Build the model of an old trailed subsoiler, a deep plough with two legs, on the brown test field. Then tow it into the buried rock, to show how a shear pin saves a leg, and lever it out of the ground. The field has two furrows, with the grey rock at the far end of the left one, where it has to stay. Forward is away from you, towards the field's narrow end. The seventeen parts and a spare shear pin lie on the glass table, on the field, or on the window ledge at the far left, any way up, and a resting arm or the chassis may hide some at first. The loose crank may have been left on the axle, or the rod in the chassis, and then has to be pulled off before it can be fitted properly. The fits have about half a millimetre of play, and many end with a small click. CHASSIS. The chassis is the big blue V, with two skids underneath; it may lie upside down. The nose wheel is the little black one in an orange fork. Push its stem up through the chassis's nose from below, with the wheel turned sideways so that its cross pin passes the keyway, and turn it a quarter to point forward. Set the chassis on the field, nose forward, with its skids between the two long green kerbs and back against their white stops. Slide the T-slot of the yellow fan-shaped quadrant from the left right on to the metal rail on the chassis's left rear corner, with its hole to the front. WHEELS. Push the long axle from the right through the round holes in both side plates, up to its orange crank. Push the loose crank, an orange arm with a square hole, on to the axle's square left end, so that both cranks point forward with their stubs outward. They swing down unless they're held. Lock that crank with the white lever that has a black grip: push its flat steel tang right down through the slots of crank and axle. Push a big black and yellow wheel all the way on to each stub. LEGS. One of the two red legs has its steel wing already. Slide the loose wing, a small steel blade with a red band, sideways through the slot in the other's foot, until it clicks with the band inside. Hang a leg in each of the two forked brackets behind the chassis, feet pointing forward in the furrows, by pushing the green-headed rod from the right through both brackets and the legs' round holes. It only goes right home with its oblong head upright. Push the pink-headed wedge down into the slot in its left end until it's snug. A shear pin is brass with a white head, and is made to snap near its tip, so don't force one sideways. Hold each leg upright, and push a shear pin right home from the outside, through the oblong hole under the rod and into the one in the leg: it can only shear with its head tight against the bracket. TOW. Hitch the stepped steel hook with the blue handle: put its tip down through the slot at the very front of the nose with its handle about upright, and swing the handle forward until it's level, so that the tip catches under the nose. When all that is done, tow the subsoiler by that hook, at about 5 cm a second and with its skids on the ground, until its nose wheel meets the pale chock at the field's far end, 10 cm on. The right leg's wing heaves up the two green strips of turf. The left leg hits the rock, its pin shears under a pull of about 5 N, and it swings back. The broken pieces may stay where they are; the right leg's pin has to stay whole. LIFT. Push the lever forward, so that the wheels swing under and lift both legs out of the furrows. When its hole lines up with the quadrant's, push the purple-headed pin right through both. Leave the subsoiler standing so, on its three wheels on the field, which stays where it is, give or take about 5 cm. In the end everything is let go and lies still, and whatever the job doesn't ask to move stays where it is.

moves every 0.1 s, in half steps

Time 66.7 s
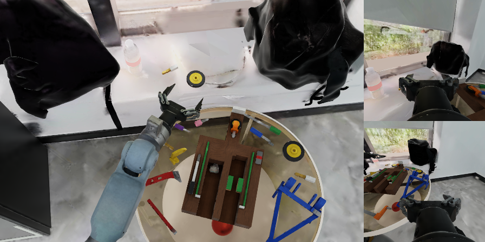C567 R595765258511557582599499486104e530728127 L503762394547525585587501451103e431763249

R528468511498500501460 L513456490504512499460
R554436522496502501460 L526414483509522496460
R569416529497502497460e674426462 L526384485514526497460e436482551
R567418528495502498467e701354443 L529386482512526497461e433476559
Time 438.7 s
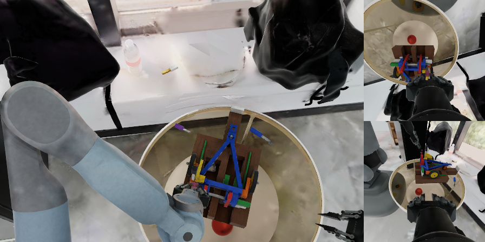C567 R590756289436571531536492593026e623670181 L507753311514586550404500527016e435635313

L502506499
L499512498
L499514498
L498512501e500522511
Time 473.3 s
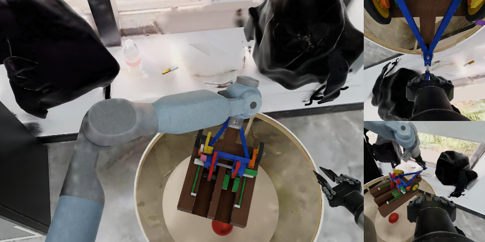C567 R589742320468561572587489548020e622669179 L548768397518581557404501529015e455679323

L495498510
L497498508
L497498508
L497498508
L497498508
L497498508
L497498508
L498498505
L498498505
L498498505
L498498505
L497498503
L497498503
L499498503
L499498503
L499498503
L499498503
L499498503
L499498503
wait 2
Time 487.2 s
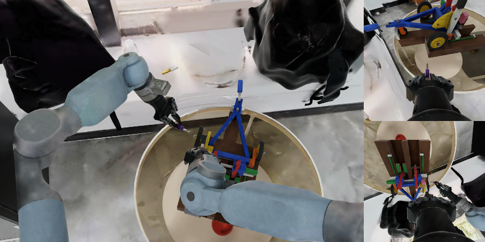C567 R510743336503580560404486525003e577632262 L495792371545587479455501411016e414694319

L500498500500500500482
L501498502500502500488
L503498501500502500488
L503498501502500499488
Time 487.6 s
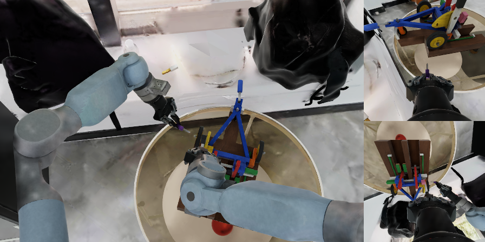C567 R510743336503580560404486525003e577632262 L495792371544587478455501411013e414694319

L503498501
hold
hold
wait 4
L502454499
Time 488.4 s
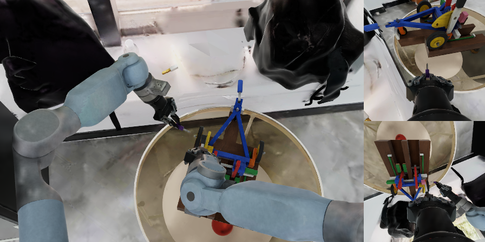C567 R510743336503580560404486525003e577632262 L495791371544587479455501411013e412692318

L503410497500498500490
L515384494501494497490
L522386485501492497490
L526392473501490497490
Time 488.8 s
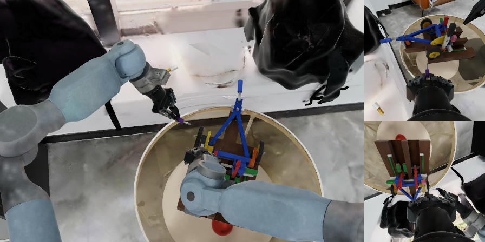C567 R510743336503580560404486525003e577632262 L495771370545588482461501408013e405684317

L530392467501486497490
L536416456501480497490
L542438447501476497490
L526470458501488497490
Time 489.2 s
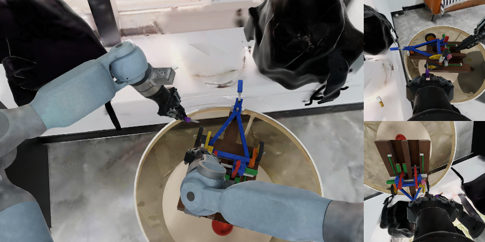C567 R510743336503580560404486525003e577632262 L501757363548587490477502403013e396679313

L514486480
L505496496
L504498499
L504496499
L504496499
L504496499
L504498499
L504498499
L504498499
L504496499
L504496499
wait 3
R500510511
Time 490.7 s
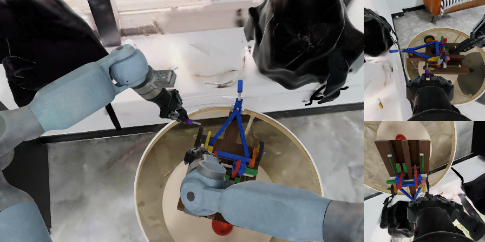C567 R510743336503580560404486525003e578633262 L502756361548587490477502403013e395679312

R502520523
R505516524
R506506521e519536510
R506496528e524538508
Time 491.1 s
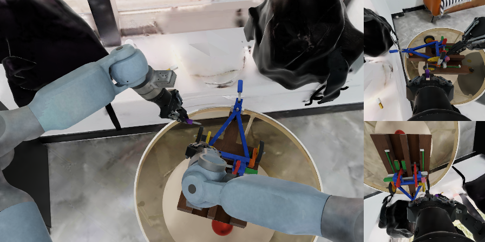C567 R511745341504580560404486524003e579637264 L502756361548587490477502403013e395679312

R506494532
R508488536
R510488537
R509490535e513528506
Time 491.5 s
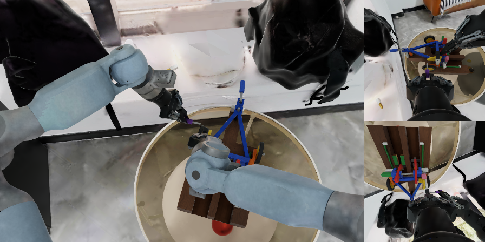C567 R512744347503580560404486524003e580640264 L502756361548587490477502403013e395679312

R510492537e516534507
R509498533
R511498532
R511500532
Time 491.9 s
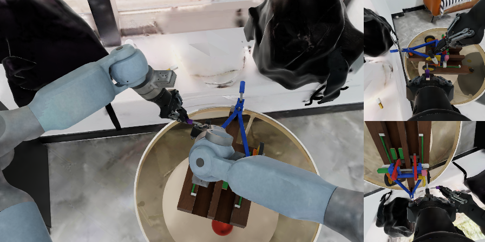C567 R514743354503580560404486524003e582644265 L502756361548587490477502403013e395679312

R511502532e506528509
R510506531e508534510
R508508527
R508510525
